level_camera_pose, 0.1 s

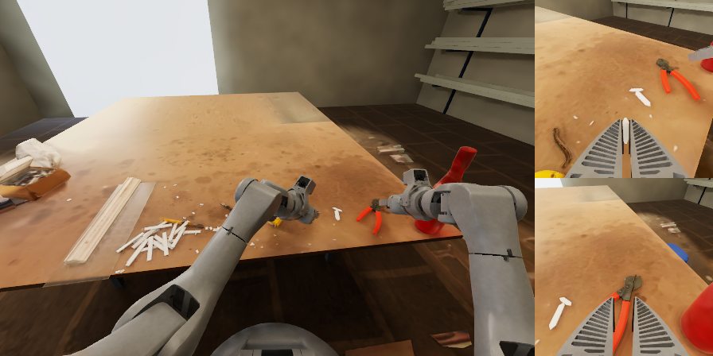R 430 503 600, 10 64 76, 99 0 -13, 31. L 170 537 588, 50 65 57, 76 -1 -65, 10. Base. Camera 598, 0 55 84, 100 0 0
R607626400510564576599500487031 L542634397550565557576499435010 B500500500

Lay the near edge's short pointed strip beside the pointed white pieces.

R607626400510564576599500487032 L548634408548565559578499437006
